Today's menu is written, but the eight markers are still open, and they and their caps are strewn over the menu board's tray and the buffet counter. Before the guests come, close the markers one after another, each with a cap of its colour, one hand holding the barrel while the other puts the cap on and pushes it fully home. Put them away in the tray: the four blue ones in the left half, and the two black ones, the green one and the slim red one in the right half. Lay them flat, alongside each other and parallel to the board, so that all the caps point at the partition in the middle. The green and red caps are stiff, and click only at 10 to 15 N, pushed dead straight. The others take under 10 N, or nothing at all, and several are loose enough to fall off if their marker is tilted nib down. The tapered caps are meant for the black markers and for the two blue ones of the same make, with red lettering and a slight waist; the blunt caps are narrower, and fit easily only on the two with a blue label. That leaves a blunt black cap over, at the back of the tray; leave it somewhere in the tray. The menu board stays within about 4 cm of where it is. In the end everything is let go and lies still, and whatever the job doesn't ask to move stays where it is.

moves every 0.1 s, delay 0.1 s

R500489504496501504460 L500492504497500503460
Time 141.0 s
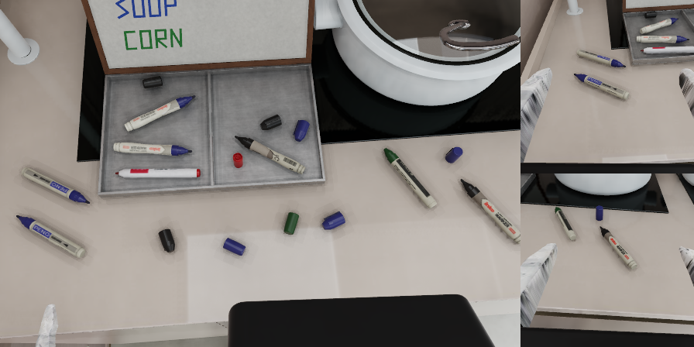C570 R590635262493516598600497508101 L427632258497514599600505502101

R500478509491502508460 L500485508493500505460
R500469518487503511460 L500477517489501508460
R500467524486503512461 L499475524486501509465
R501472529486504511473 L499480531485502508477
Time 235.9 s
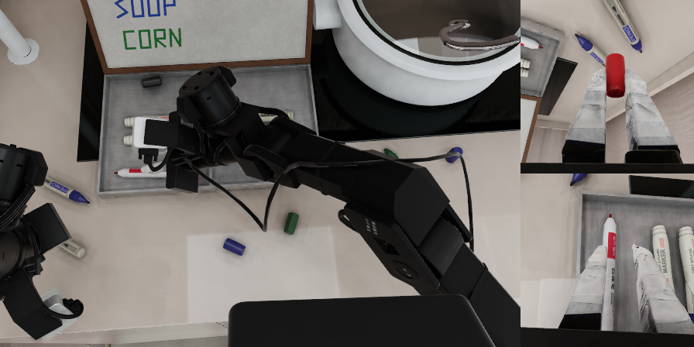C570 R455658312417555507500488599024 L429641279483595527415500448014

R498503498
R498504498
R498504497
R499505497
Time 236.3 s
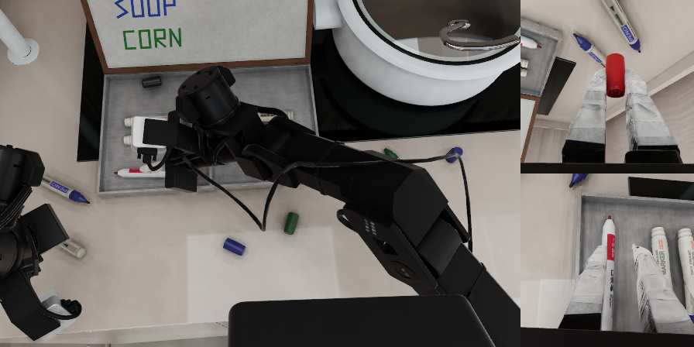C570 R455658312417555507500488599024 L429641279483595527415500448014

R499503497
R499502499
hold
hold
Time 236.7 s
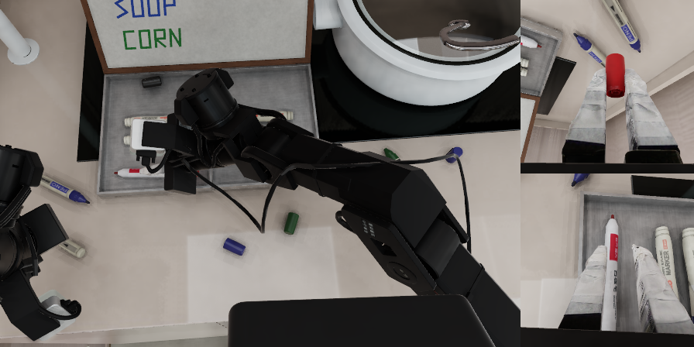C570 R454659312417555507500488599024 L429641279484595527415500448014

hold
hold
hold
R500508500500501499500
R500518499
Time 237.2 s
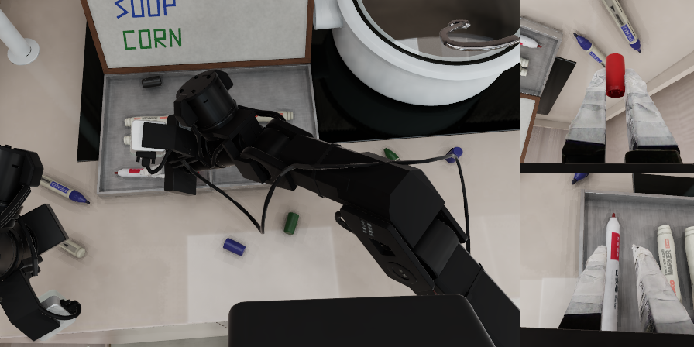C570 R454659312417555507501488599024 L429641279484595527415500448014

R500523498
R501526498
R501521499
R501516500
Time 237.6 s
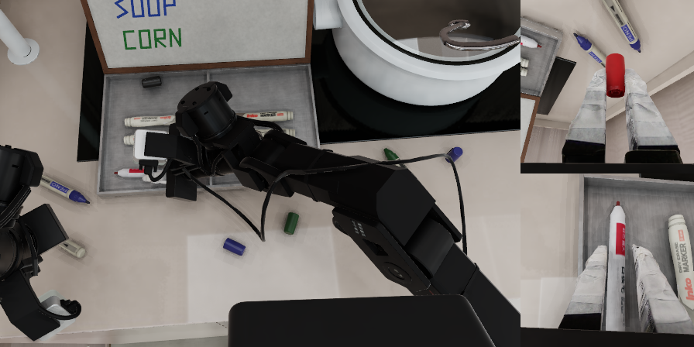C570 R454666311417556507501488599024 L429641279484595527415500448014

R501509501
R502504501
R501502501500499500476
R501501501500499500476
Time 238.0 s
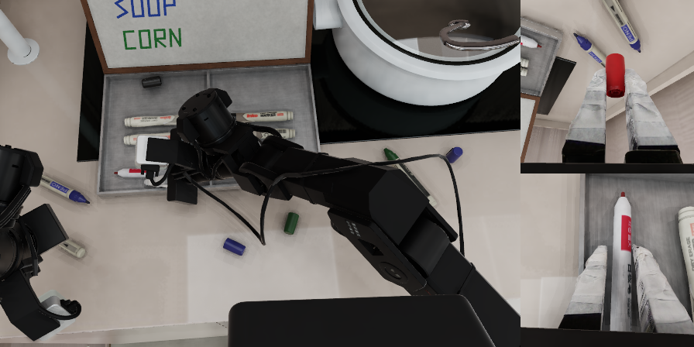C570 R454669311417556507501488599019 L429641279484595527415500448014

R501502500500500500487
R501502500500500500487
R501501500499500499487
R501494500 L508500500497497494490
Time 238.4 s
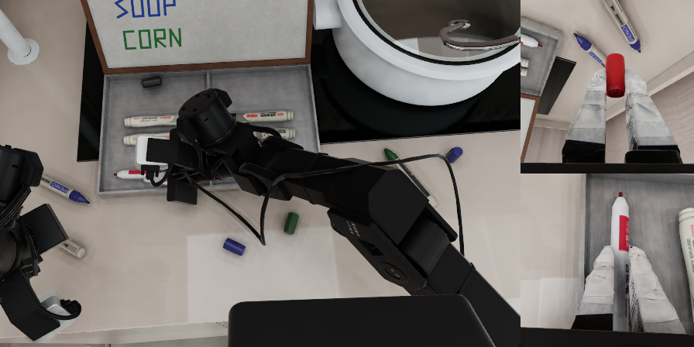C570 R454669311417556507500488599014 L429641279484595527415500448014

R501488500 L517500501494494487490
R500477501 L520500503493493484490
R499469501 L520501503493493484490
R507461499501500502490 L519502502492492485490
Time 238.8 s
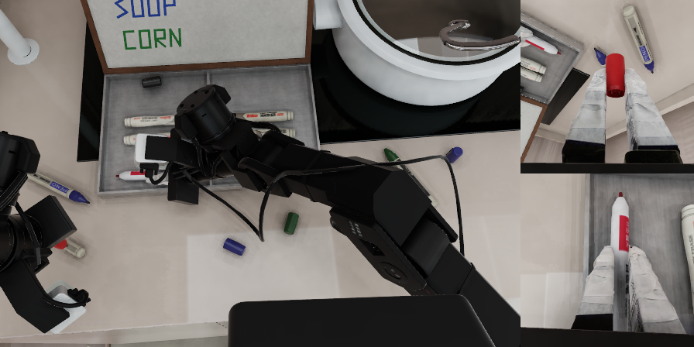C570 R455666311419559505500491600014 L437641279503598520421515441014

R515460495499500503490 L520502502492493485490
R526471488496500502490 L520502503492493484490
R532483485495500501490 L520502502492493484490
R536491485494500499490 L520502502492493485490
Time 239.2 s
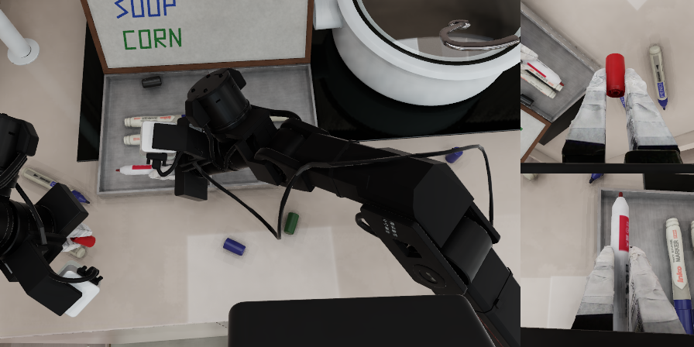C570 R461655307417556503499493600014 L445640280523597513431525433014

R536491485493500500490 L520502502492493485490
R534487484493500501490 L521502503492493484490
R534485485494501500490 L521502503492493484490
R534484484495501500490 L521503503492493485490
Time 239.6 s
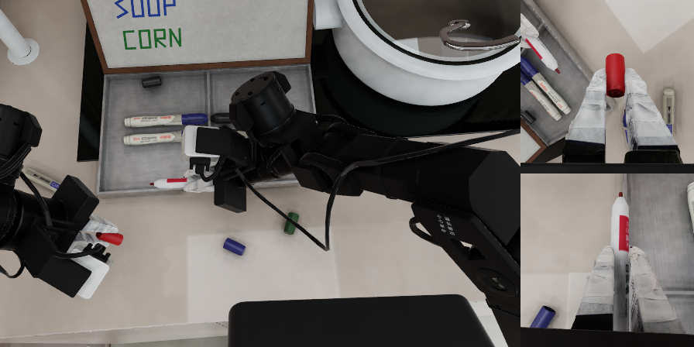C570 R474652301418557497498503600014 L454640281544590507445533424014

R534483484495500501490 L521503502492493485490
R534484485494500501490 L521503501492493484490
R534485485494500501490 L522503501492494484490
R521490491496501500490 L513503500495497491490
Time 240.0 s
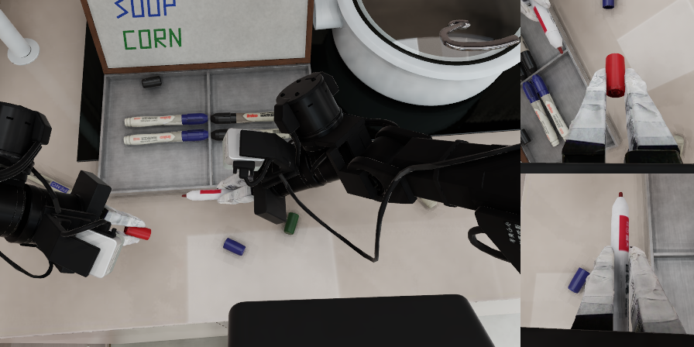C570 R487647295418557491497511599014 L462640282564577505462537415014

R521491490496501500490 L513503500495497491490
R527489487495500500490 L519501500494494486490
R535489484494500500490 L522503500493494484490
R535486485495500501490 L522503498493495484490
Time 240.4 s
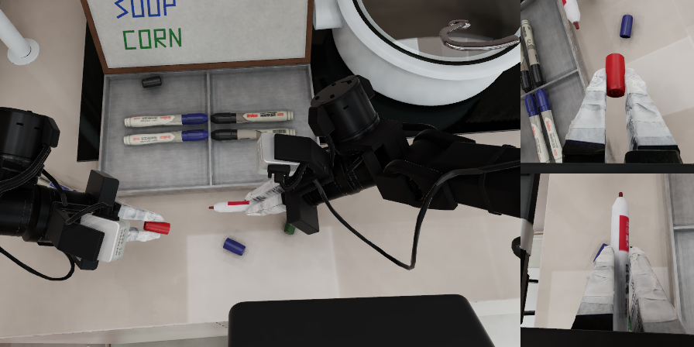C570 R497644290418556487497519598014 L469640283576565506476537410014

R522492490497500500490 L513503498496498491490
R521494491497501500490 L514503498495498491490
R523494488496500501490 L518501500494496488490
R520495491497500500490 L514503498496497491490
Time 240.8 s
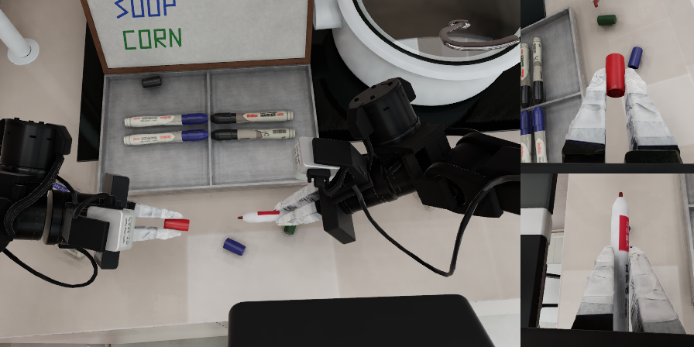C570 R506641286418555483497525597013 L475639284586551508489533406014

R502496496 L515504496496497490490
R490497498 L518501498495496488490
R490498499500500501490 L514503496496498491490
R494498500 L512504495498500495490
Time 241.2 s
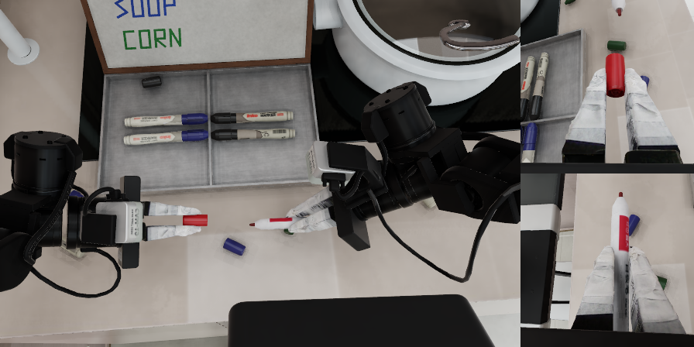C570 R508640284419555482497527596013 L481639285592537512500529404014

R498499501 L512503497498500497490
R499499501 L512503497498501498490
L511503498499501498490
L510503498499500498490
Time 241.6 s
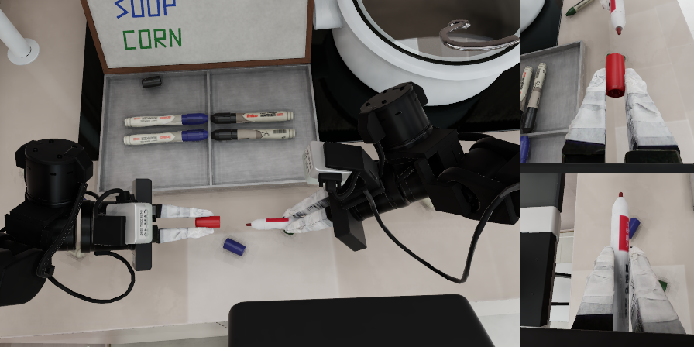C570 R508640284418555483497527596013 L485639284594532511503527404014

L510503498498500498490
L510503497
L508503498499500499490
L504503498
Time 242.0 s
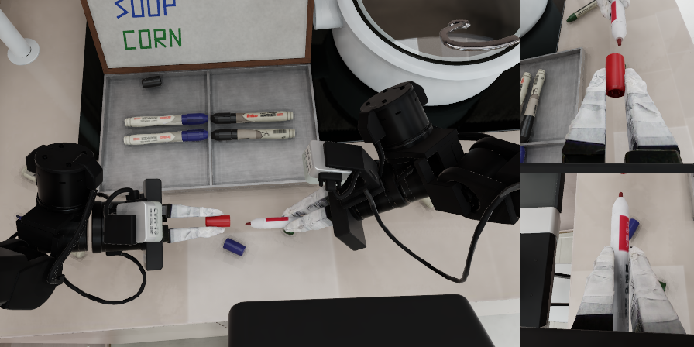C570 R507640284418555483497526596013 L488639285595530512504526404014

L502503498
L501503498
L501502499
L501502499
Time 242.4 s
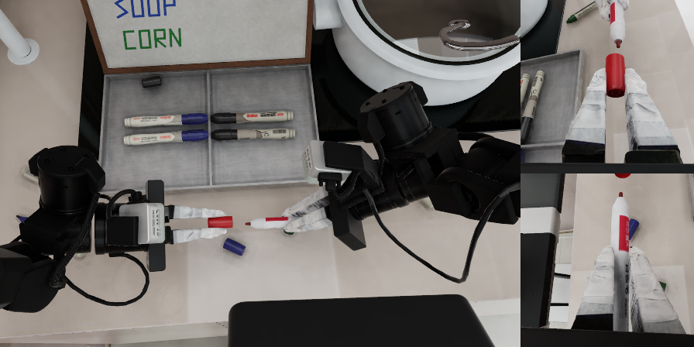C570 R507640284418555483497526596013 L488639284595529512504526403014

hold
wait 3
L502501499500501501490
L504503499500503502490
L505502499
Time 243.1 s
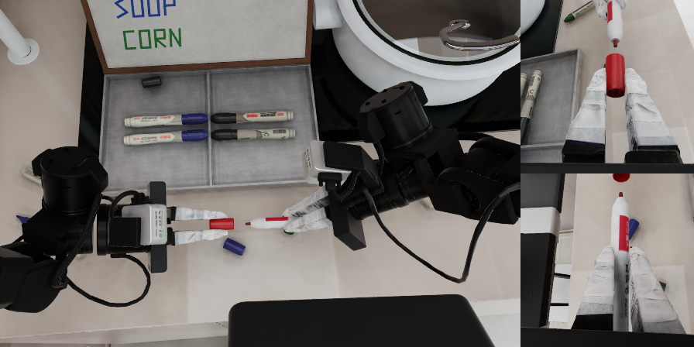C570 R507640284418555483497526596013 L489640284595530511503525403014

L506500500
L506500500
L505500500
L505499501
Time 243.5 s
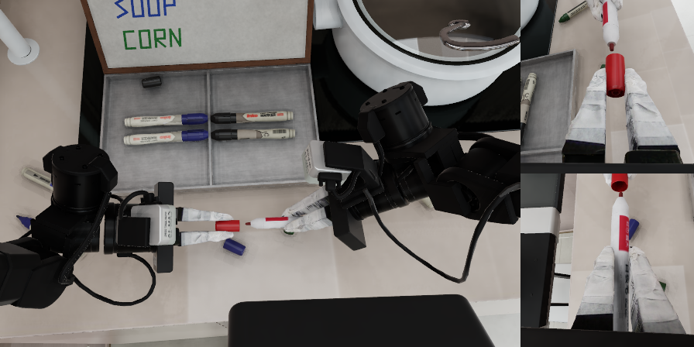C570 R507640284418555483497526596013 L490641283594531509501525403014

L506499501
L508499500
L509500499
L510500499
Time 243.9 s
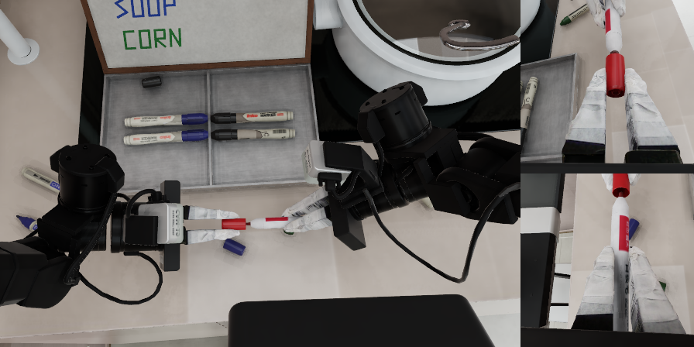C570 R507640284418555483497527596013 L493640284594531510502525403014

L511500499
L511500499
L510501499
L508500499
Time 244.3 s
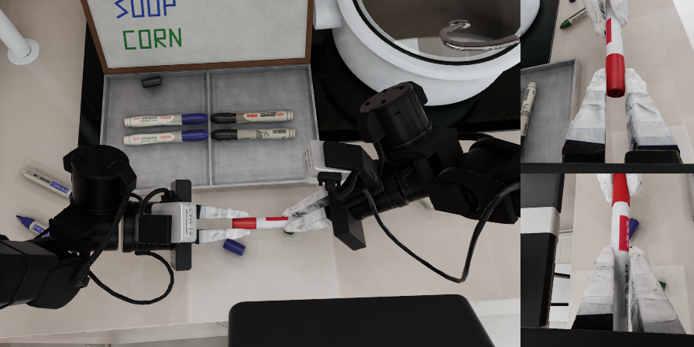C570 R507640284418555483498527596013 L496640284594531510502526403014

R498498499 L506500498
R497497499500499501490 L505499498
R495496498501498502490 L505498497501502499490
R493494498502498503490 L506497496501503499490
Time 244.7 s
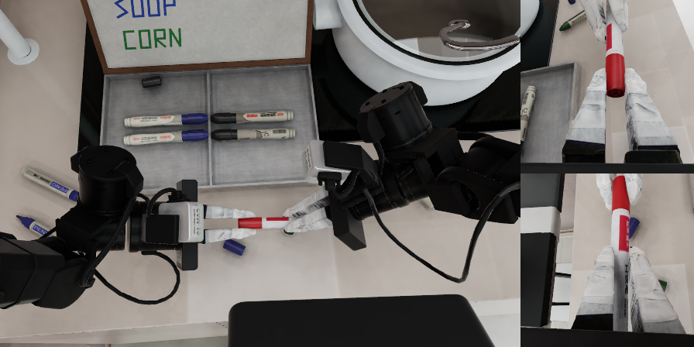C570 R508640284419555483498527596013 L497641284594532510502525403014

R492493499502498504490 L506496496501503498490
R491492498502497504490 L506496496501503498490
R491492498503497504490 L506496496501503498490
R492493498502498504490 L505497496501503499490
R492493498502498504490 L505497496501503499490
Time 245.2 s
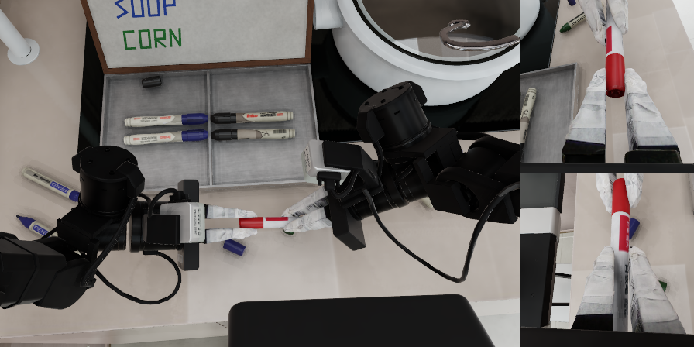C570 R507640284418555483498527596014 L498640284594531510502526403014

R492493498502497504490 L505497496501503499490
R492492498502497504490 L505496496501503498490
R492492498502498504490 L505496496501503498490
R492492498502498504490 L505496496501503499490
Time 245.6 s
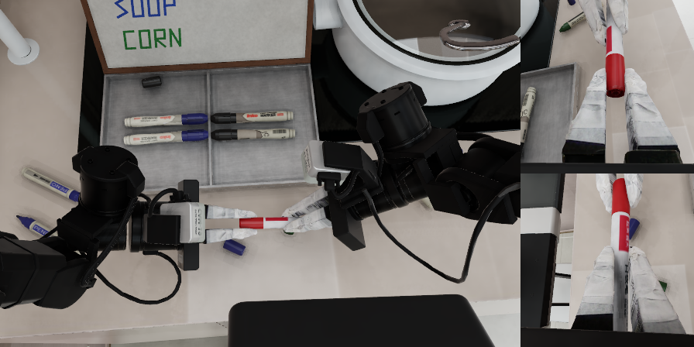C570 R507640284418555483498527596014 L498640284594531510502526403014

R492492498502497504490 L505496496501503499490
R492493498502497503490 L505496496501503498490
R492492498502498503490 L505496496501503498490
R492493498502498504490 L505497496
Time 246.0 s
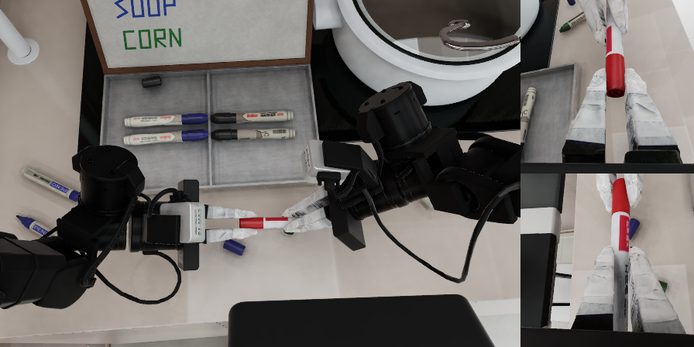C570 R507640284418555482498527596014 L498640284594531510502526403014

R492493498503497504490 L505497496
R492493498503497504490 L505497496
R492492498502498504490 L505496496
R496496499501499502490 L503499498500501499490
R500499500500500500490 L500501499499500500490
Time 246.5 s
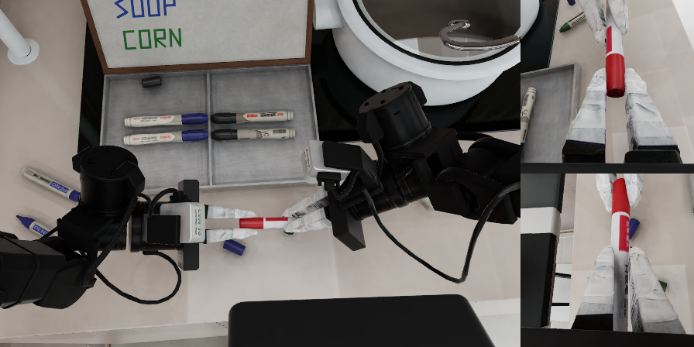C570 R507640284418555483498527596014 L498640284594531510502526403014

L500501499499500500514
L500500499500500500513
L501500499500501500510
hold
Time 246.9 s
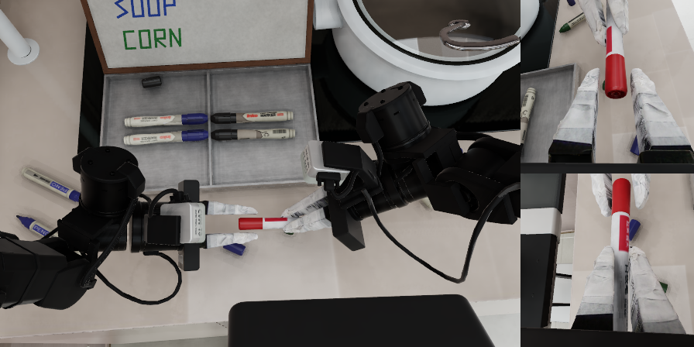C570 R507640284418555482497527596014 L498640284595531510502526403025

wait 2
R501500500 L488496499
R503500500 L476492499
R503505513503500500490 L473491503498493501500
R502510525505499499490 L476492505496487501500
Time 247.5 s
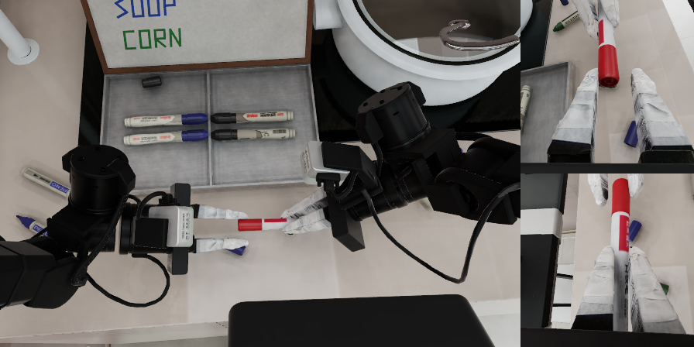C570 R507640284418554482496526596014 L494640283595532508500524403026

R497517534505500499490 L489498504496486501500
R493521534505501499490 L500502504497487501500
R492521534505500499490 L508505502496489501500
R495513523504500499490 L507504498497494501500
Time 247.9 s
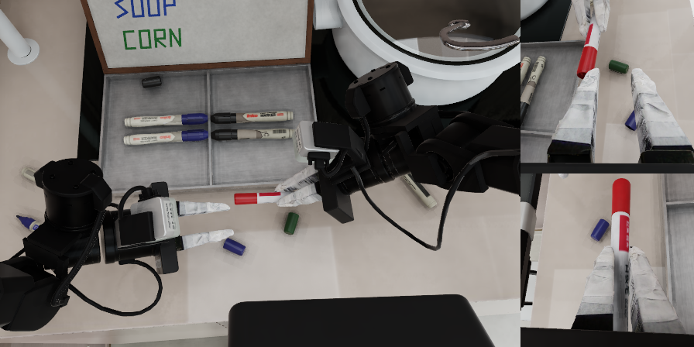C570 R505645295418556486495518598014 L490639285591534524519518403026

R495513523504501499490 L508505498497494501500
R494516526505500500490 L509507501495491501500
R492519533506500500490 L511508500495490501500
R492523535505500499490 L512510499494489502500
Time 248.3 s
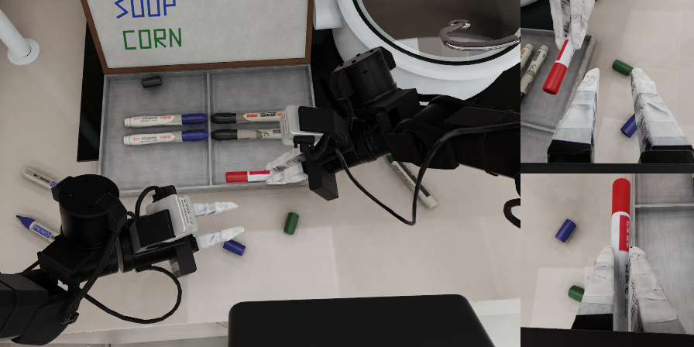C570 R501650305418556489494511599014 L493641287587537534531512406026

R491520535506500499490 L513511498493488502500
R494514529505500499490 L511508497494491501500
R496517522503500499490 L511509497494491501500
R496520517502501500490 L510509501494488501500
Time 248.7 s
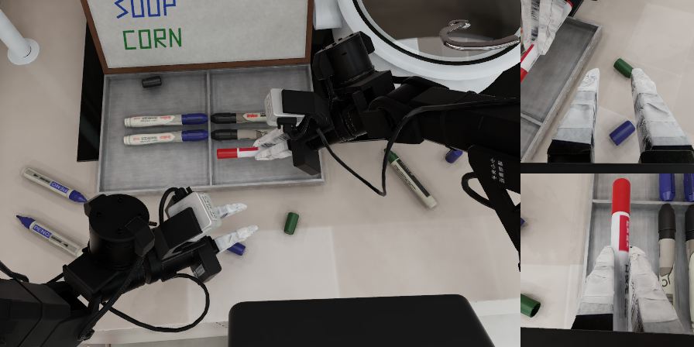C570 R498656316418557493493503600014 L496645287579541545548505412026

R498520513502501500490 L511508499495491501500
R499520507 L511507498495493501500
R500516504 L509507500495492501500
R501514502 L508506500496492502500
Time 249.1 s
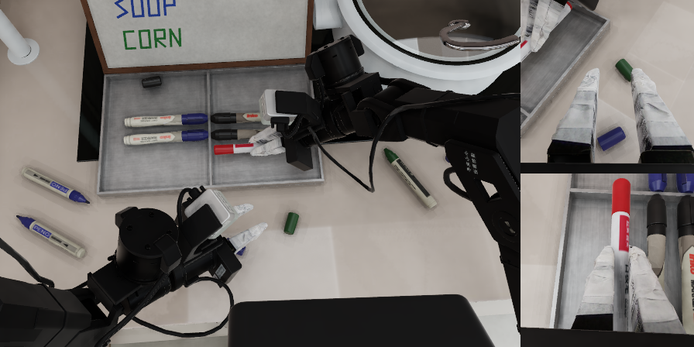C570 R496663320418557495494500600014 L499648289570546554562498421026

R502514500 L508506499497494502500
R502510500 L506503499498497500500
R502509500 L505504500498496500500
R501508501 L504505502497493501500
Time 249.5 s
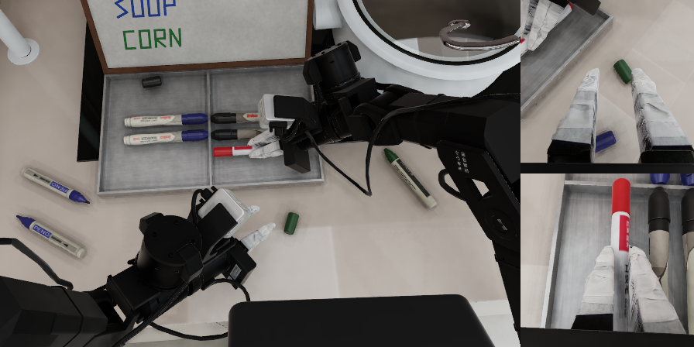C570 R495666320418557495494500600014 L501649289566549557567496426026

R501510500 L507505500496493501500
R500511500 L508505500496493501500
R500509499 L507504500497495501500
R501506500499500499514 L505503499
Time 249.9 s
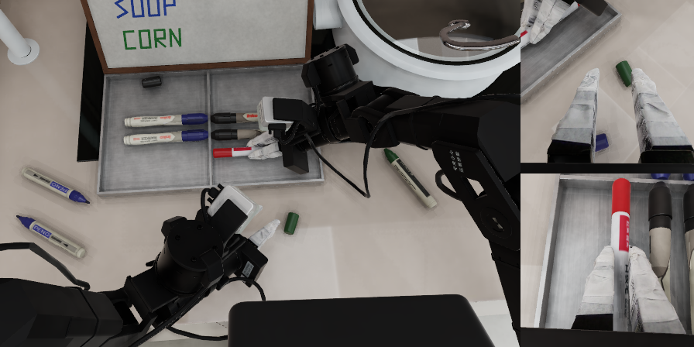C570 R495668320418557495494500600014 L503651289559552561575493434026

R502503500499500499509 L502502499
R501503500499500499506
R501503500
R501503500
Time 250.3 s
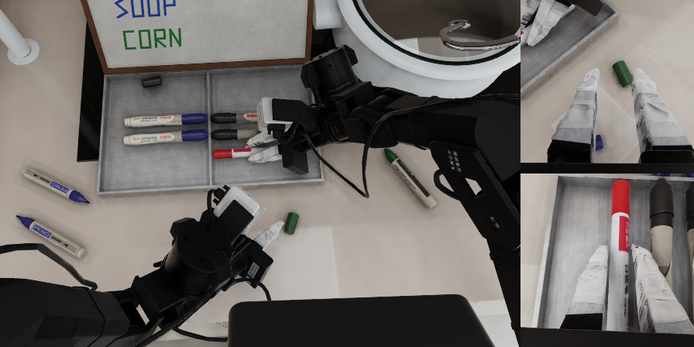C570 R495669320418557495494500600022 L504651289559553561575493434026

R501503499
R501501499
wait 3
R500488500 L503502501498496501500
R500475500 L506504502496492501500
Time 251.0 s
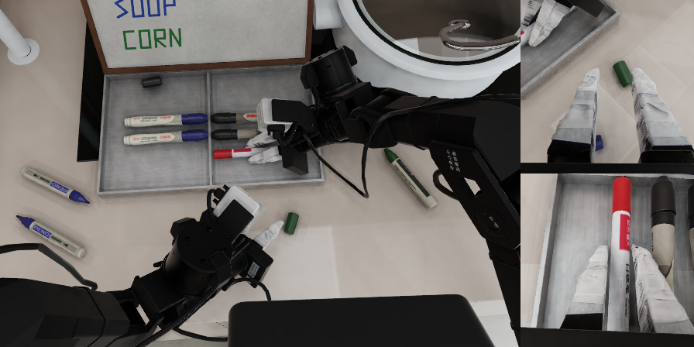C570 R495669320419558494494502600022 L503652290556554563577493437026

R509466500501505501511 L509505501496492501500
R516460501502509502511 L510506501496493501500
R515471499502507501506 L507505500497496501500
R524489498501511500500 L507505500497495501500
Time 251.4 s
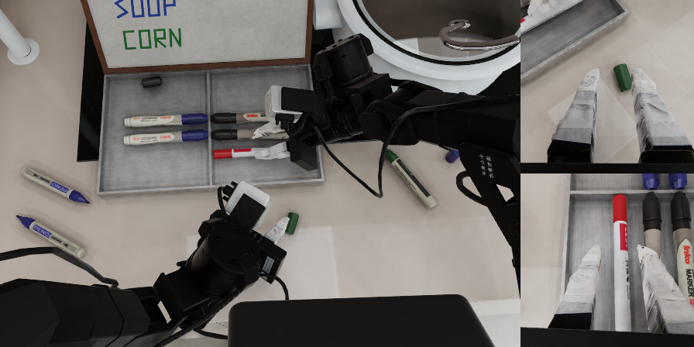C570 R499656320418557501501500600032 L506653291549558565583490446026

R533501496500516500500 L507507501497493501500
R528504494499512499500 L507505500498496501500
R528500495500512500500 L507506500497496501500
R532498497501516501500 L507507501496493501500
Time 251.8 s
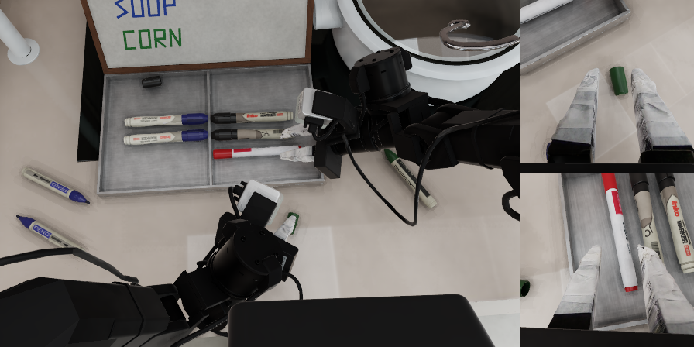C570 R509658319420558514518501598032 L508655291544560567587489453026

R528499495500512501500 L507505501497495501500
R529499495500512500500 L508505500497495502500
R533499496501516500500 L507506501497493502500
R528498496501513500500 L507504500498495501500
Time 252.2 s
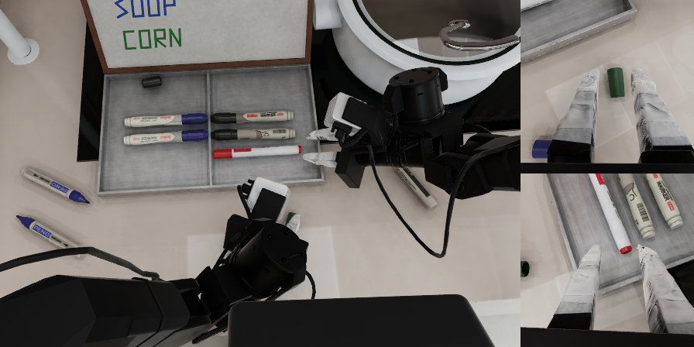C570 R520658319424558529536501593032 L510657292536564568592488462026

R527497495501512501500 L506508500497496501500
R533498495500515501500 L506510501497494501500
R528499495500512500500 L505508501498496501500
R528499495501513500500 L503507499
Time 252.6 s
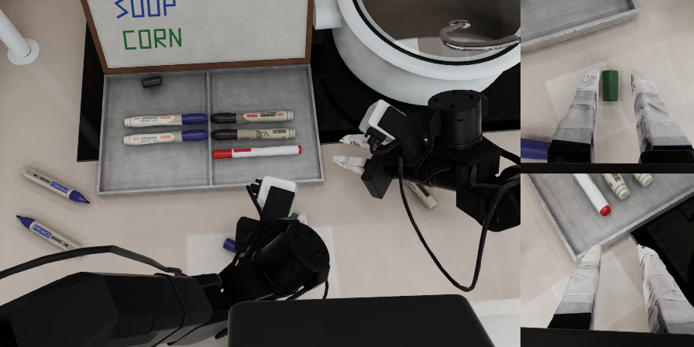C570 R533658317431558544555501584032 L512659292530567568595487470026

R532499496501516501500 L501506499
R527499495500512501500 L500504499
R525500496500511500500
R525501497501512500500
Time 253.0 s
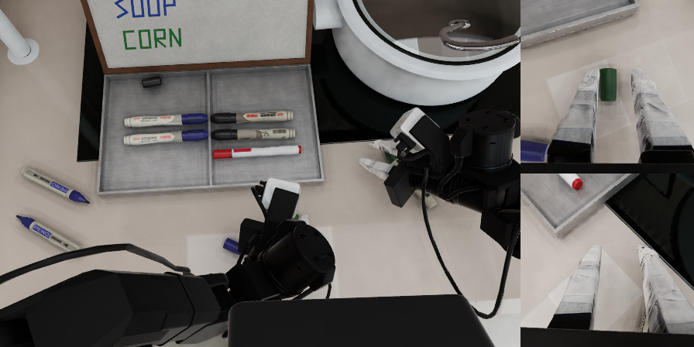C570 R541658316439557555567501574032 L512660292530567568595488470026

R525501496501511500500
R517500496500508501500
R514501498500507501500
R512502499501506501500
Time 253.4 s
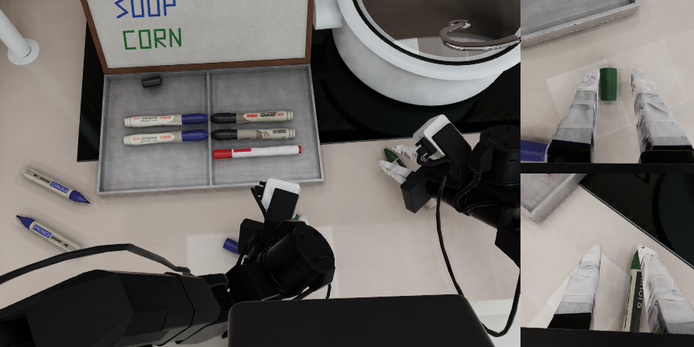C570 R550659316447557563577501564032 L512661292530567568595488470026

R511503498501505500500
R509504498500504500500
R508504498500504500500
R508504499500504500500
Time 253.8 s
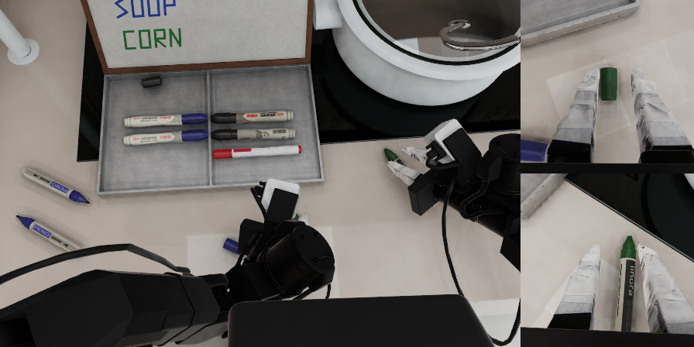C570 R553660315450556566580500560032 L512661292530567568595488470026

R508504499499504500500
R508504499499503501500
R505502499
R503502499
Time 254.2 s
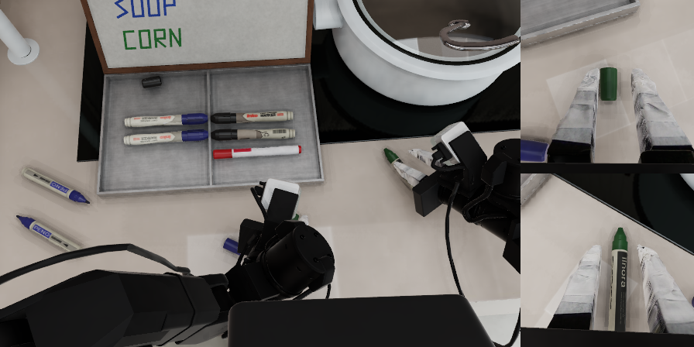C570 R556661315453556568583500556032 L512661292530567568595488470026

hold
hold
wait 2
R501509500 L500509501
R501518500501501500500 L501518501500499500500
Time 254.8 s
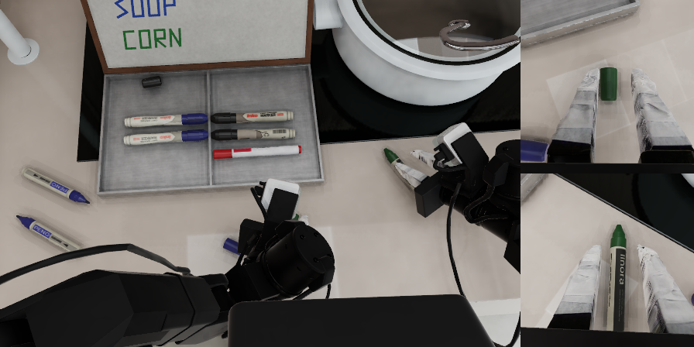C570 R556661315453556568583501556032 L513661292530567568595487470026

R501524498 L499524500
R501523497 L498525499
R500516499 L498521500
R500513499 L498517500
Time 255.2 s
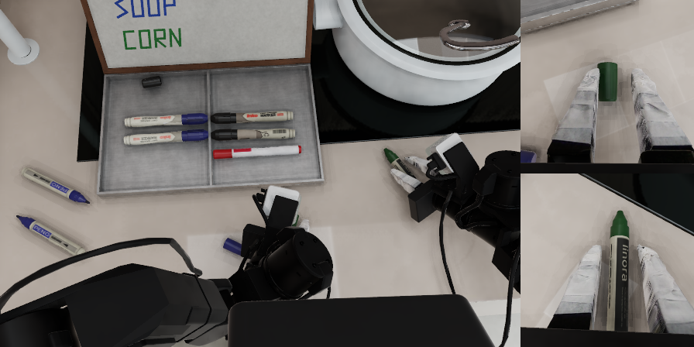C570 R556669315454555569583500556032 L513667292531566568595487471026

R500507499 L498511501
R500503499 L498506501
R500501500499500500468 L499502501500500501473
R500501500499500500468 L498502501500499501473
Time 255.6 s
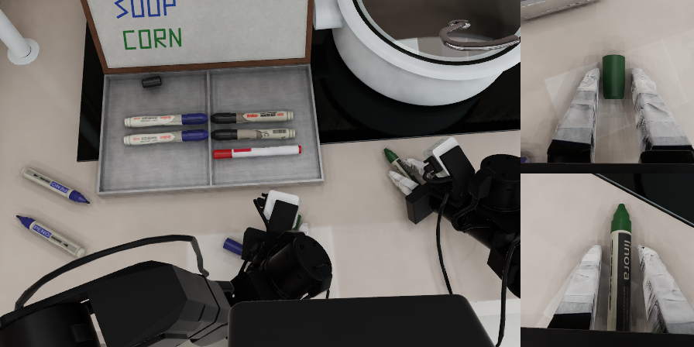C570 R556671315453555569583500556026 L513670292530567568595487471021

R501501499499500500481 L498501501500499500483
R501502499499500499485 L499501501500500500483
R501501500499500499485 L499501501500500500483
R500501500500500500485 L499501501
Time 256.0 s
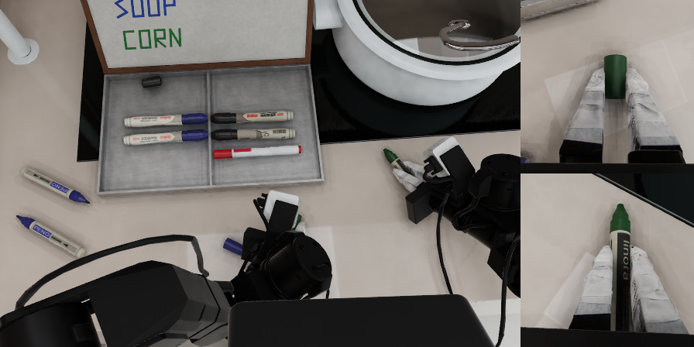C570 R556671315453555569583500556015 L513670292530567568595487471016

R500488500 L499490501
R500475499 L499478500
R494461497502496500490 L497464499499503498490
R487449500506491500490 L498451499498505494490
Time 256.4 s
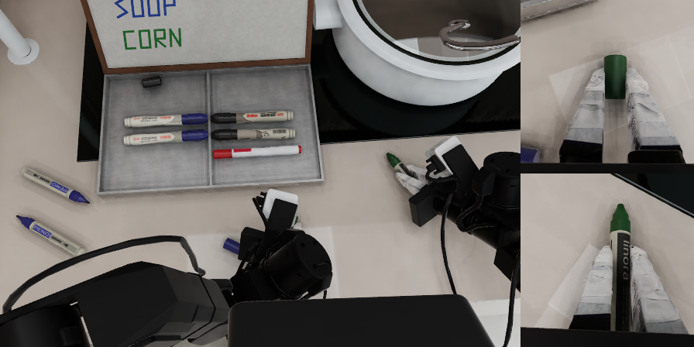C570 R557668313454559566583502556015 L512668291529569566595489470016

R478462495507485500490 L492460499496509491490
R473478492507482500490 L488472499495512489490
R471493487505480500490 L480484498494512490490
R470495487505480500490 L479489498494512491490
